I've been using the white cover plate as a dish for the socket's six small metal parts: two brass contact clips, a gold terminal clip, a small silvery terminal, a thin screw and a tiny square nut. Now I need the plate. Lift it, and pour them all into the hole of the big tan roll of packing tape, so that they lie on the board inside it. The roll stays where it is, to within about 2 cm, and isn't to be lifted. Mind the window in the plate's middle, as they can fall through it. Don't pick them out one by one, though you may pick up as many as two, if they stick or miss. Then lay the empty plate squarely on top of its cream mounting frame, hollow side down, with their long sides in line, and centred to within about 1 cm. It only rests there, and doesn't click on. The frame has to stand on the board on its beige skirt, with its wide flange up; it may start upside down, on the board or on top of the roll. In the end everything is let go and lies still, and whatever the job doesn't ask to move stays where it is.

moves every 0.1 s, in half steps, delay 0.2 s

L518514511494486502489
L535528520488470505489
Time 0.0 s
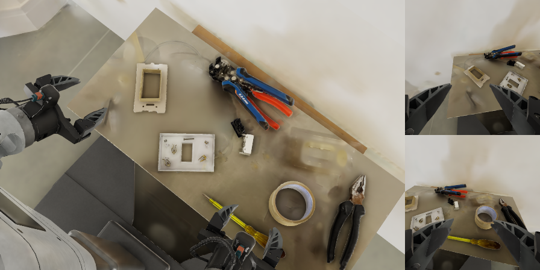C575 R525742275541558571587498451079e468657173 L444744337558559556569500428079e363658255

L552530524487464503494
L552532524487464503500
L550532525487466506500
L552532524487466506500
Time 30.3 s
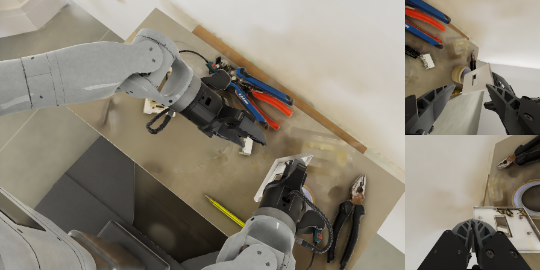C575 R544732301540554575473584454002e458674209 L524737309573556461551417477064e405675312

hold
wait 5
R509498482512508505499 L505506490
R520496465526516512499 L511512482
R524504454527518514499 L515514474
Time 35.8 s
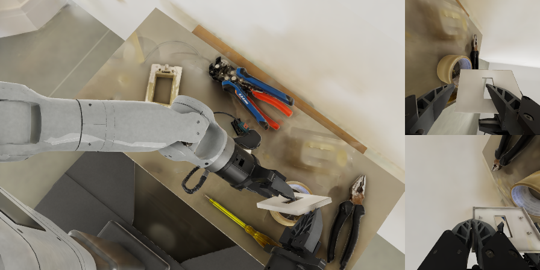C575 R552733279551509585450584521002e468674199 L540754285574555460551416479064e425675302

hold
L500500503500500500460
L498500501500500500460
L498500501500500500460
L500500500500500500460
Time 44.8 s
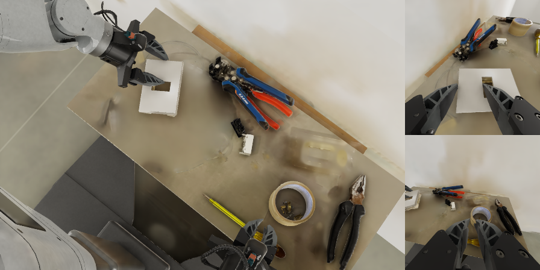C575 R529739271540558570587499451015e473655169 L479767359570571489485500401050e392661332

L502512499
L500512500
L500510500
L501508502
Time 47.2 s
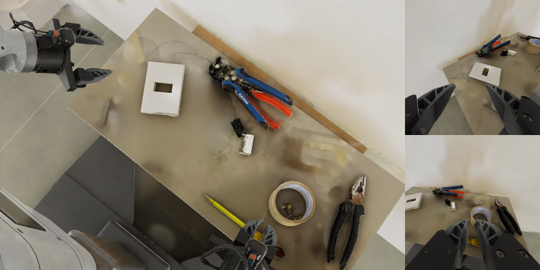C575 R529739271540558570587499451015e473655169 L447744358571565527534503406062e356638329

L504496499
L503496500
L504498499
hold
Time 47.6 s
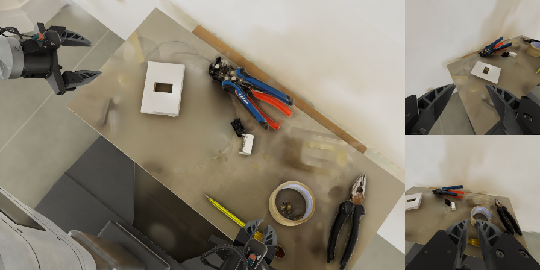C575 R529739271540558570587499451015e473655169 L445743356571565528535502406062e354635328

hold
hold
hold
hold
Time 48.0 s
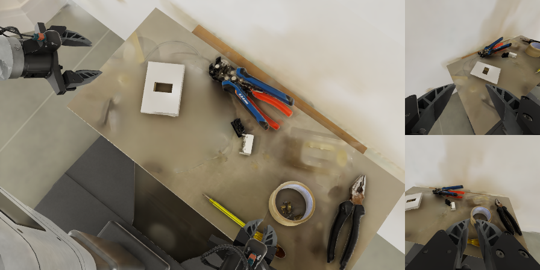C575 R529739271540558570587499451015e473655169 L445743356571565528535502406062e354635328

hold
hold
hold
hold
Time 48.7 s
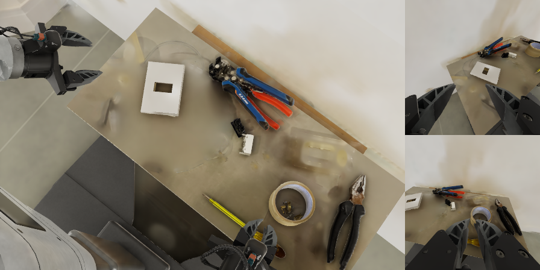C575 R529739271540558570587499451015e473655169 L445743356571564528535501406062e354635328

done
